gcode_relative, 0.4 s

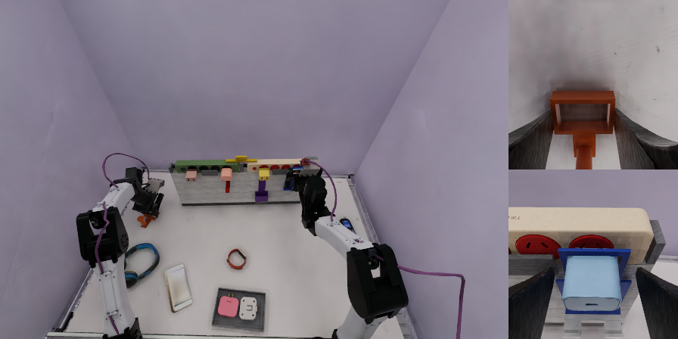R 548 -210 247, 100 6 -4, 7 -100 2, 75. L 490 427 17, 31 -9 -95, -27 -96 0, 54. Camera -46 -24 880, 69 -1 -72, 1 -100 3

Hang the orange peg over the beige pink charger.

T1 G91 G1 X-31.4 Y-5.9 Z-6.3 A-0.3 B1.8 C0.0 S75.7
T2 G91 G1 X-9.2 Y-27.6 Z39.6 A-1.0 B-9.1 C2.3 S12.5
